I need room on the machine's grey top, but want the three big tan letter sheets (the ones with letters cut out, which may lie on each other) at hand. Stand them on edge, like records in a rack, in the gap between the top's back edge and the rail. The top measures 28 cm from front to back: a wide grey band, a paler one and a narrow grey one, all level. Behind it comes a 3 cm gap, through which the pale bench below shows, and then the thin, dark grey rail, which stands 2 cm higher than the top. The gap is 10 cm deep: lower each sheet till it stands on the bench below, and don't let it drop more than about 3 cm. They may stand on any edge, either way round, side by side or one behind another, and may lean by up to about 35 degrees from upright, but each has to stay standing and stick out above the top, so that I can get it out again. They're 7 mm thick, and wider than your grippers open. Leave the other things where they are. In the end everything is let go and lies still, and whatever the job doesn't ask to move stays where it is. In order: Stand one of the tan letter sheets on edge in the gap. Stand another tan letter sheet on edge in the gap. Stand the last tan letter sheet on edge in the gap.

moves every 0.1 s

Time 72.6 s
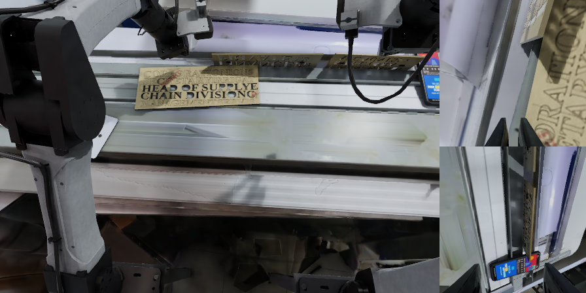C565 R564578337510590543507457590047 L471620378527590533519529406011

R507492488 L520524513501519502490
R500495492 L516522508501518502490
R498497494 L514519506502517501500
R498497494 L512516504502515501500
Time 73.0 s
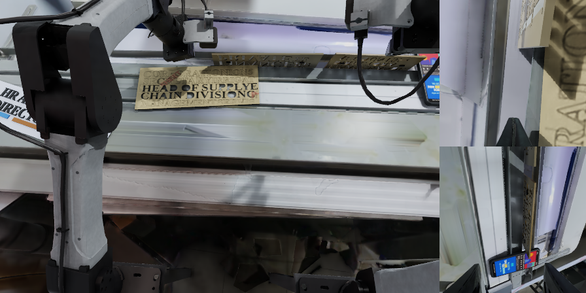C565 R565577336509590543506456590047 L473626380528591530506529405000

R498497494 L511513502501512500500
R499497494 L511511501501510499500
R499497495 L510511501500508499500
R499498496 L510511501500507499500
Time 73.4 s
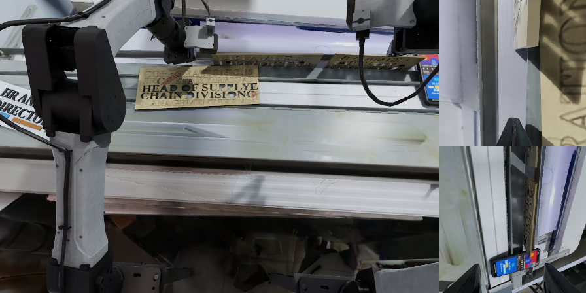C565 R565576335508590543505456590047 L474630381529592528497530405000

R499500498 L509511501500506499500
L509510500500505498500
L509509500500504498500
L509508500500503498500
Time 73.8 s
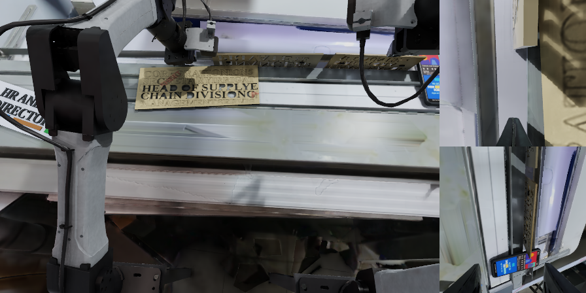C565 R565576335508590543505456590047 L474631382529591528494531405000

L509509498499503498500
L509509497499503498500
L509509497498503498500
L508510496498502498500
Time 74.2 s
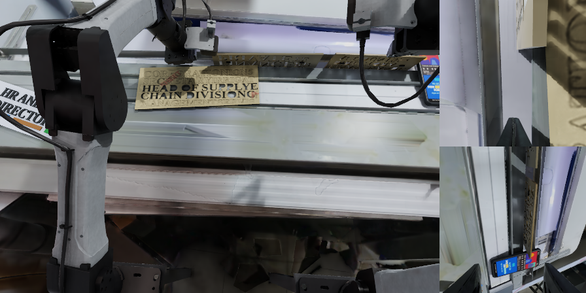C565 R565576335508590543505456590047 L474631382529591529494532406000

L508510495498502498500
L507508496498502498500
L505507495498502499500
L503505497
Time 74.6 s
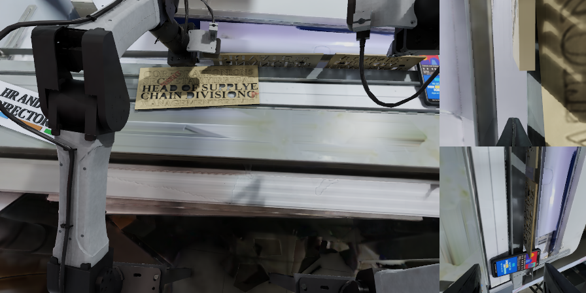C565 R565576335508590543505456590047 L476633382531591528493531405000

L501503498
L500501498
hold
hold
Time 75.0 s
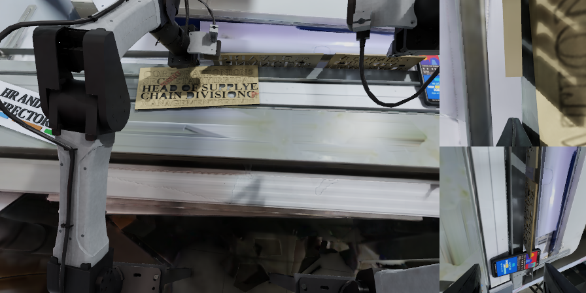C565 R565576335508590543505456590047 L476634381532591527492531405000

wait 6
L500498501
hold
L499498501
L499498501
L500498501
hold
L499497501
L500496501
L500496495
L499497489
L499496477
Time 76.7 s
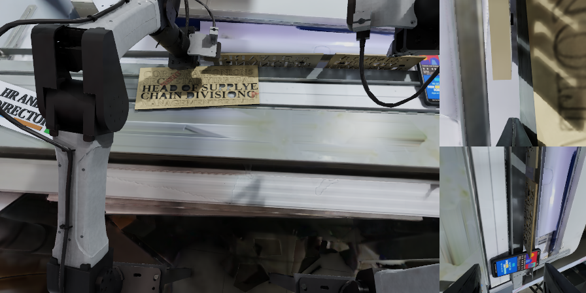C565 R565576335508590543505456590047 L476635381532591528492532406000

L500494465
L500496454496500500500
L501502453495499500500
L501501458
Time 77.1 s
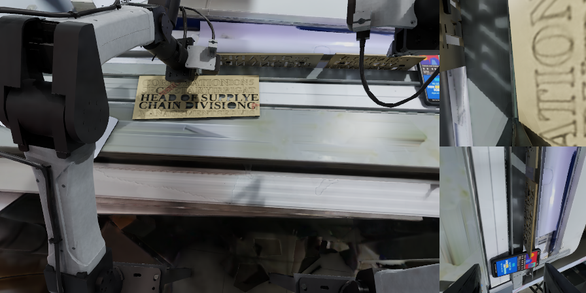C565 R565576335508590543505456590047 L476633368532590528491533406000

L500501458497498500500
L500501457497498501500
L500501458
L499501459
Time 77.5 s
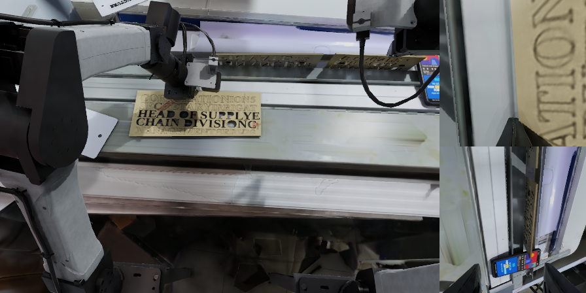C565 R565576335508590543505457590047 L477633355533590527491532406000

L498501459
L497500460
L497501460
L497500467
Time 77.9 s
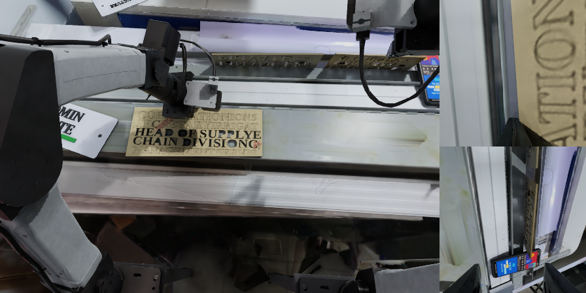C565 R565576335508590543505457590047 L477633342533591526490531405000

L497500473
L497500483
L497500487
L497499492
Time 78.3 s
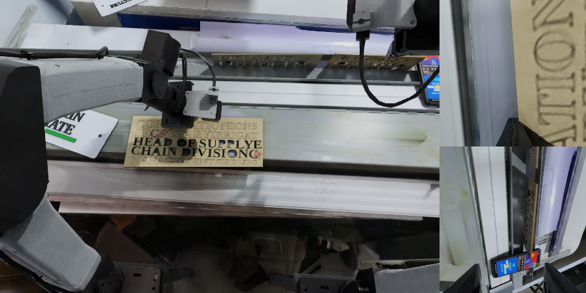C565 R565576335508590543505457590047 L477633337533591526491531405000

L497499494
L497499497
L497498499
L497475507
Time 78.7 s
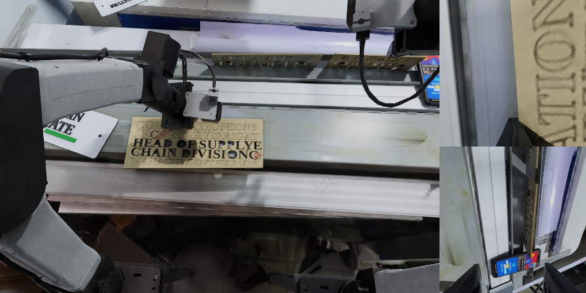C565 R565576335508590543505457590047 L477633336532591525491529405000

L497452514
L499453507511495502514
L500462498523493502509
L497479475524491505513
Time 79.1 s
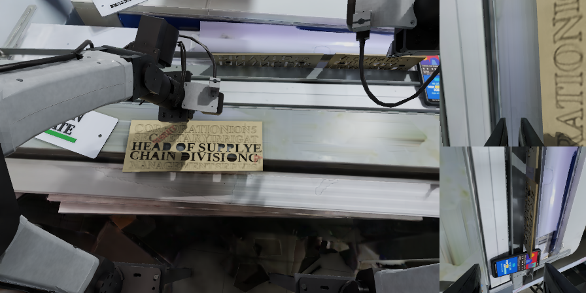C565 R565576335508590543505457590047 L478622336532589533492537408011

L494495462520488508507
L490499463519486509513
L488497465520484508509
L486495469522483508513
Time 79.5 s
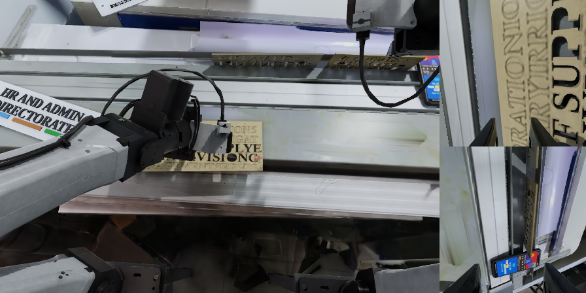C565 R565576335508590543505457590047 L480622321525581553492556418025

L485494470523482507509
L483494470523481507513
L482493471524480507509
L482492486519482505505
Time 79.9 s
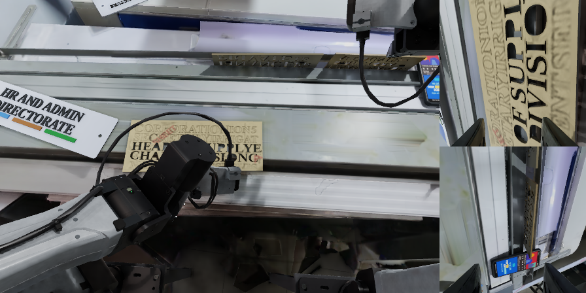C565 R565576335508590543505457590047 L481622305515568572492573432042

L481493490519482503508
L483493490519483502508
L485495486517485502500
L485498494513486500500
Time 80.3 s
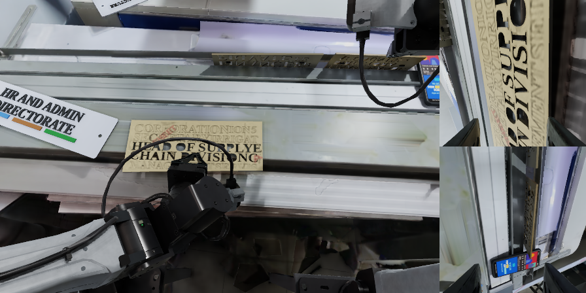C565 R565576335508590543505457590047 L480623300507559580493581441049

L486502500510488499500
L487506502507490499500
L490506501506493500500
L492505501505494500500
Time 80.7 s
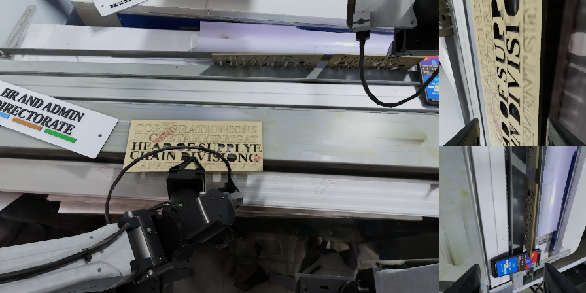C565 R565576335508590543505457590047 L478626299502554584496584446049

L492505500505495500500
L492505500504495500500
L492505500504495500500
L493502501504495500500
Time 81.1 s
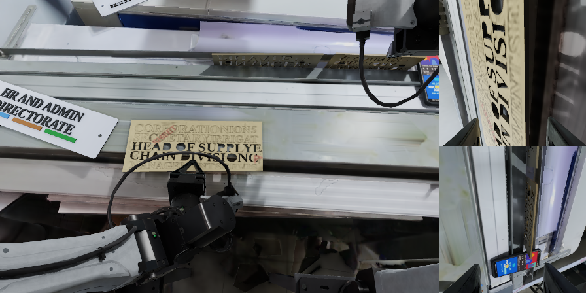C565 R565576335508590543505457590047 L478628298502554584496584446049

L493499502504495500500
L493497503504495499500
L494496503504496499500
L494496503503496500500
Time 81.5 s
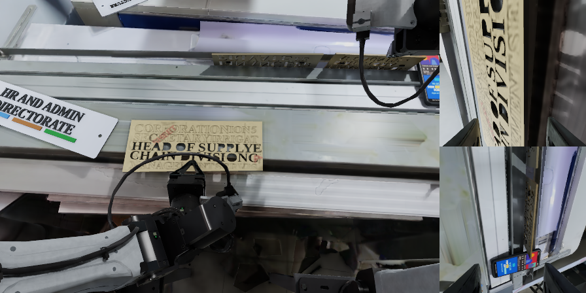C565 R565576335508590543505457590047 L478629298501553585497585447049

L495497502503496500500
L496498502502497500500
L498499501
hold
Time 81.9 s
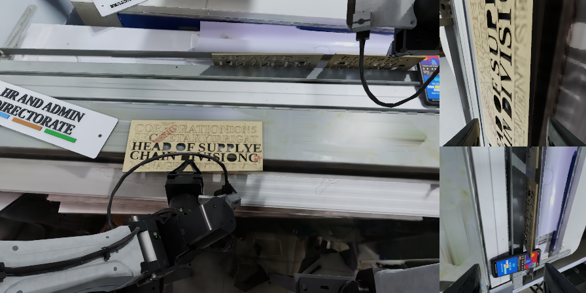C565 R565576335508590543505457590048 L476628298498551586499586449049

hold
hold
L499511505499502500500
L498521511500504500500
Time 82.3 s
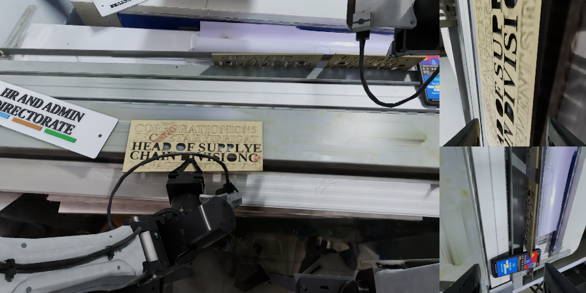C565 R565576335508590543505457590048 L477628300500548588504588452049

L494523516498505504500
L493521518495505508500
L498513515495505506500
L503509511496505504500
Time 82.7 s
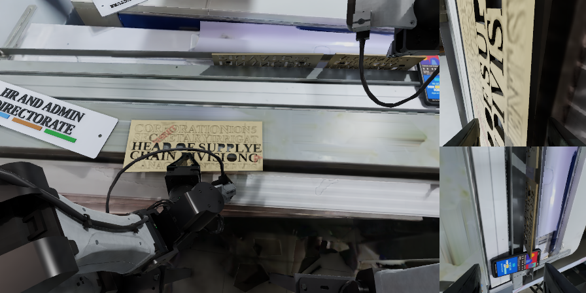C565 R565576335508590543505457590048 L474634305498549587500587451049

L506505506497505502492
L507501504498504500492
L507499504499503499475
L506498504499503498479
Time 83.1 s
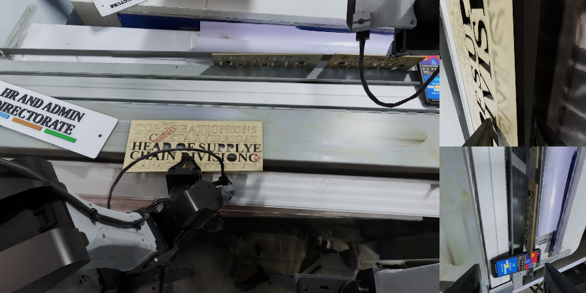C565 R565576335508590543505457590048 L474635305499550586497586450032

L506498504499503498490
L506499504499503499500
L506499503
L506499502
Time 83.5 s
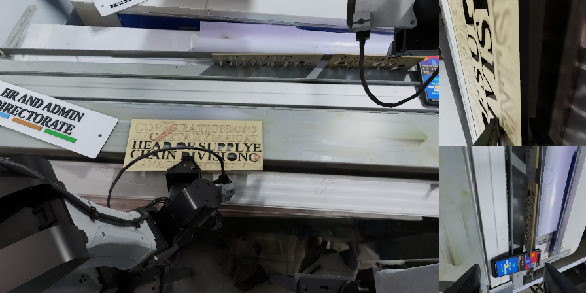C565 R565576335508590543505457590048 L474634306499550587497587450022

L505497501499502498479
L505495501499501498479
L503492498498502501482
L501492495496503501485
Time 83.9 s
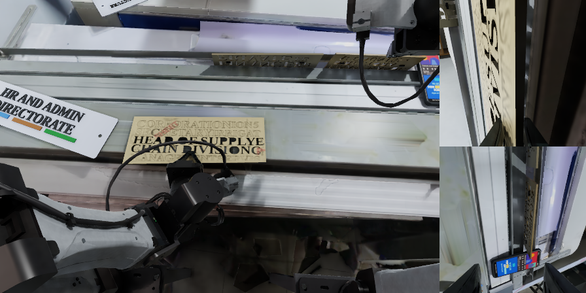C565 R565576335508590543505457590048 L476630308499547588500588453016

L501486497496503501486
L500485498496503501488
L500485501495503501491
L500487503495503501493
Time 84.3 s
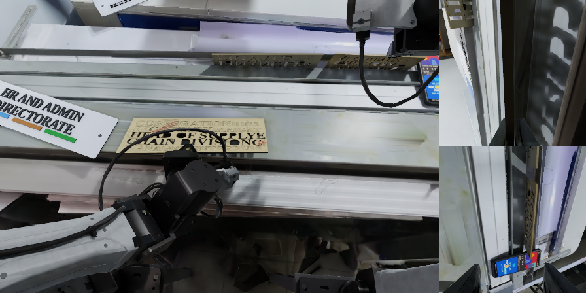C565 R565576335508590543505457590048 L476621309500548587499587452007

L501479505496502500494
L502469507498502501494
L503474506
L504479506504500498495
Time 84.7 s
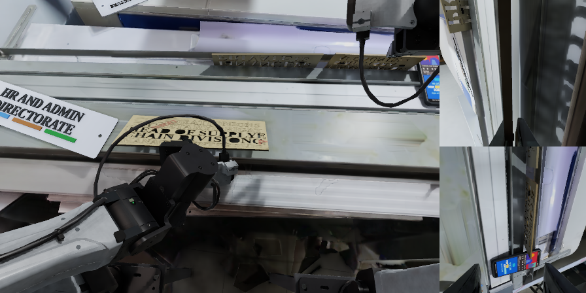C565 R565576335508590543505457590048 L476617310502554584495584446007

L502485505504499498495
L500487505504498499495
L500487505505497498495
L499487506505497498495
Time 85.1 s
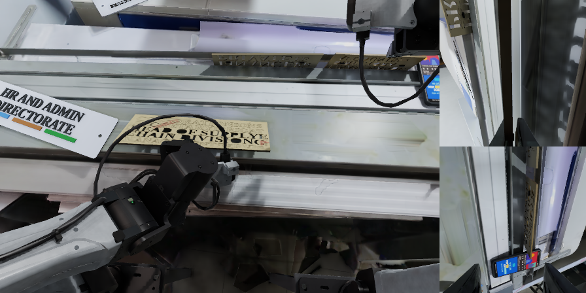C565 R565576335508590543505457590048 L477616310503555584494584446007

L499487505505497498495
L499489505504497499495
L498493504503497500495
L498497502
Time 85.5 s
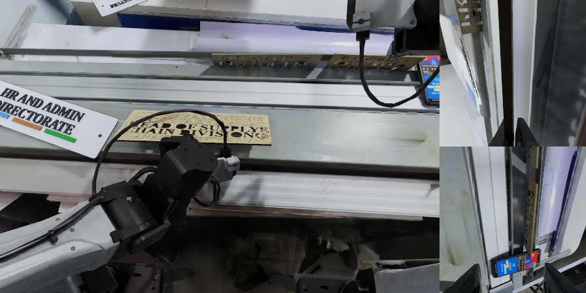C565 R565576335508590543505457590048 L477613311502552586497586449007

hold
hold
hold
hold
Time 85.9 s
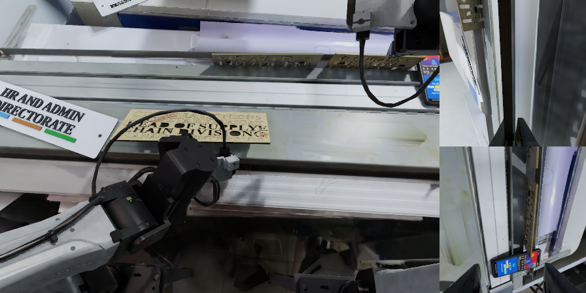C565 R565576335508590543505457590048 L476613311501551586497586449007

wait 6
L494498506497500500495
L487494512495500500495
L479490519491501500495
L477486522489504500495
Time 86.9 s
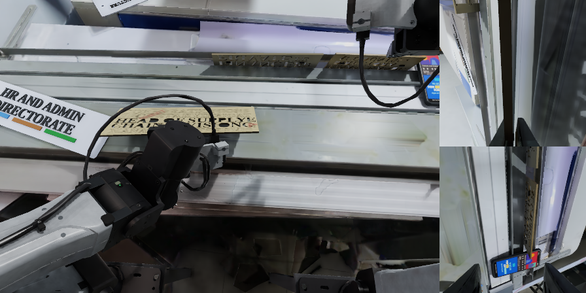C565 R565576335508590543505457590048 L470612315496555583499583445007

L478483525488506499495
L490487517492509499495
L492489516491510498495
L488492517488510499495
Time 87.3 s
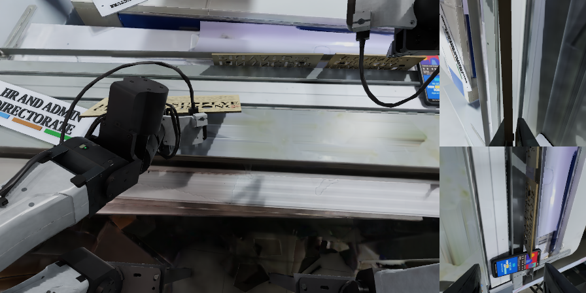C565 R565576335508590543505457590048 L460606324495565576500576435007

L481489523487508499495
L490491518491509499495
L491491517491510498495
L488492518488509499495
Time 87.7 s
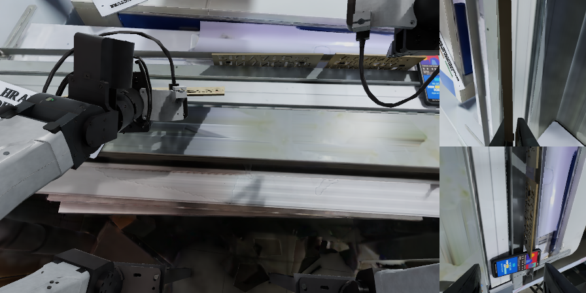C565 R565576335508590543505457590048 L452602331494573568499568427007

L481489523487508499495
L489491519492508498495
L489491519492508497495
L486492519489508497495
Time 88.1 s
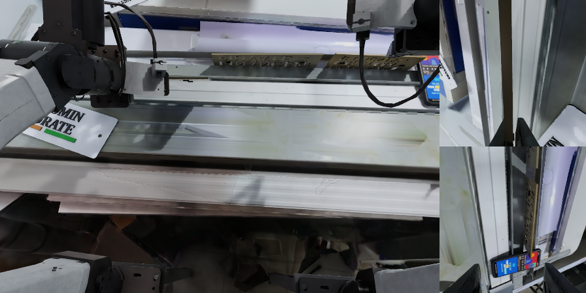C565 R565576335508590543505457590048 L444598339494580559498559419007

L480489525488507497495
L489492518493507497495
L494496522494508497495
L495500525491507497495
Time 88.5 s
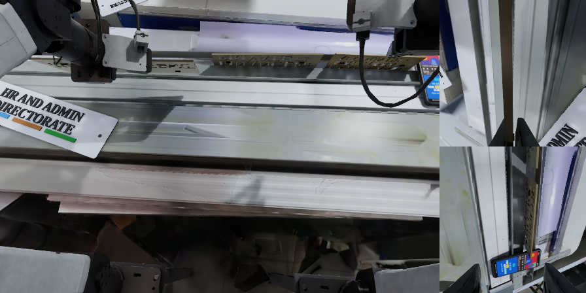C565 R565576335508590543505457590048 L438595347494586551497551414007

L496502521493506497495
L500507522494505497495
L505510523494505496495
L506513532494505496495
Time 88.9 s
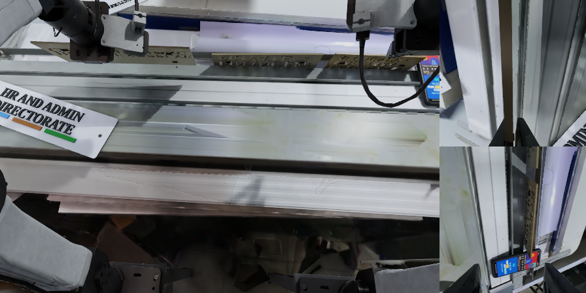C565 R565576335508590543505457590048 L435596357494589546496546411007

L506517531493505496495
L506517531493504496495
L507515531493504496495
L507517526494504496495
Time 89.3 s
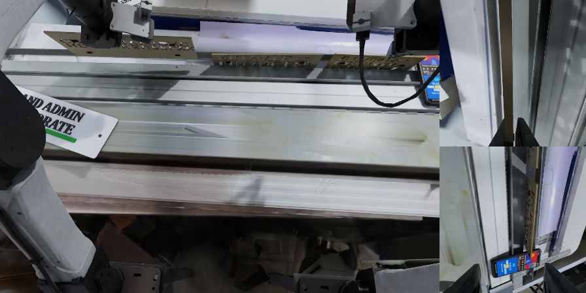C565 R565576335508590543505457590048 L435600367494591540496540409007

L507521521496504496495
L508525513496504496495
L508527509495504496495
L508529509495504496495
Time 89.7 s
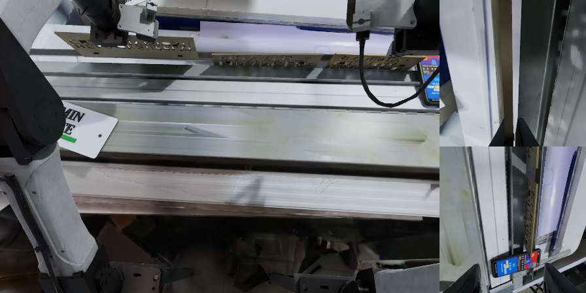C565 R565576335508590543505457590048 L435608374494593537496537407007

L508530510496504496495
L509536511495504496495
L509538511493504497495
L509531507494503496495
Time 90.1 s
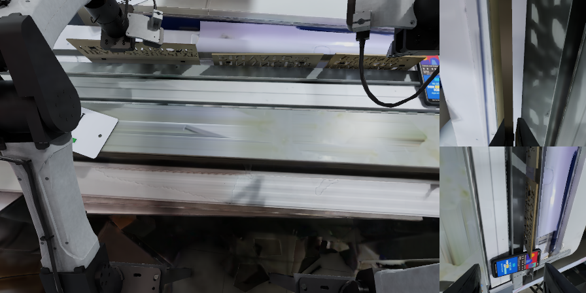C565 R565576335508590543505457590048 L435618379495594534496534406007

L508527503494503497495
L507523502494503497495
L507521503495503497495
L507523501494503497495
